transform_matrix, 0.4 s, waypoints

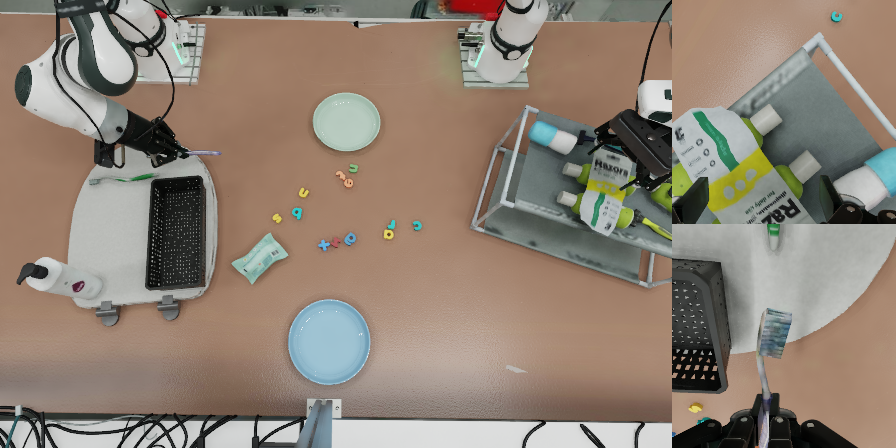R 385 -362 136, -10 47 -88, -99 -16 2, 10. L 508 577 296, 7 -14 -99, -86 -52 1, 89. Camera 882 21 1035, -33 0 -95, 0 100 1
right matrix: 0.136 -0.986 -0.095 0.385 -0.866 -0.165 0.472 -0.362 -0.481 0.019 -0.876 0.136; gripper: 0.010
left matrix: 0.512 -0.857 0.069 0.508 -0.845 -0.516 -0.139 0.577 0.154 0.013 -0.988 0.296; gripper: 0.089

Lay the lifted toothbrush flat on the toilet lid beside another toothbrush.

right matrix: 0.139 -0.987 -0.081 0.365 -0.884 -0.160 0.439 -0.412 -0.446 0.010 -0.895 0.126; gripper: 0.000
left matrix: 0.566 -0.823 0.044 0.518 -0.821 -0.567 -0.069 0.647 0.082 0.002 -0.997 0.296
